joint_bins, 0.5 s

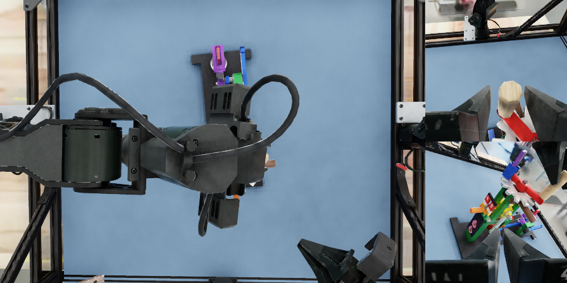R joints 53 106 92 -78 65 60, -181 -138 249, 55 73 -40, 80 -34 49, 3. L joints -2 105 100 -34 3 3, -28 -58 281, -9 -78 -62, -99 11 0, 32. Camera 4 2 697, -2 3 -100, 0 -100 -3

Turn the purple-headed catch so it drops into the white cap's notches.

128 128 128 128 128 128 9 128 114 128 114 128 128 103
